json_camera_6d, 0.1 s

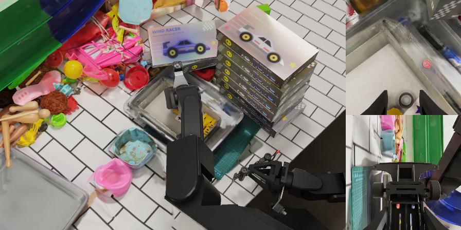R 225 159 1144, -95 -26 15, 0 -51 -86, 36. L 18 -63 1298, -12 -7 99, 98 -17 11, 33. Camera 1151, 0 -51 -86
{"right": {"position": [0.225, 0.159, 1.144], "rotation": [-0.301, 0.822, -0.483, -0.001, -0.507, -0.862], "gripper": 0.036}, "left": {"position": [0.018, -0.063, 1.298], "rotation": [-0.161, -0.983, -0.087, 0.979, -0.171, 0.112], "gripper": 0.033}}

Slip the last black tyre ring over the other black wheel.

{"right": {"position": [0.225, 0.157, 1.142], "rotation": [-0.303, 0.820, -0.486, -0.001, -0.510, -0.860], "gripper": 0.000}, "left": {"position": [0.022, -0.056, 1.301], "rotation": [-0.163, -0.983, -0.084, 0.979, -0.172, 0.108], "gripper": 0.034}}
